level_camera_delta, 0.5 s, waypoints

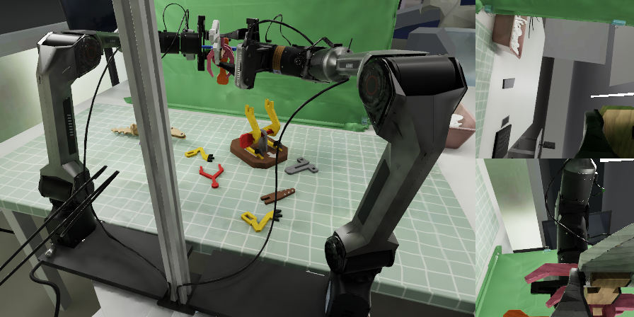R -33 163 714, -85 0 53, 5 -100 8, 56. L -34 192 907, 97 8 21, 6 -99 11, 24. Camera 531, 0 54 84, 100 0 0

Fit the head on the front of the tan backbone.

R504501501500500500459 L501500500501500500476
